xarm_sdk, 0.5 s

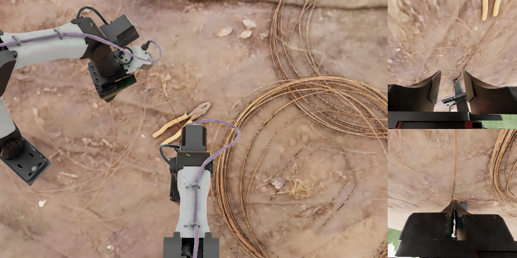R 182 -118 364, -11 14 -98, 60 -78 -17, 0. L 277 226 355, 2 -18 -98, -46 -87 15, 54. Camera 68 -258 1570, 22 19 -96, 65 -76 0
right.set_servo_cartesian([182.3, -117.7, 363.8, -170.0, 0.0, 37.5])
right.set_gripper_position(3)
left.set_servo_cartesian([276.9, 226.0, 355.1, 171.6, -5.8, -27.0])
left.set_gripper_position(531)

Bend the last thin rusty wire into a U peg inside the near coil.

right.set_servo_cartesian([180.5, -118.3, 361.8, -170.2, 0.3, 37.0])
right.set_gripper_position(0)
left.set_servo_cartesian([245.0, 244.1, 359.9, 170.1, 0.3, -24.5])
left.set_gripper_position(537)
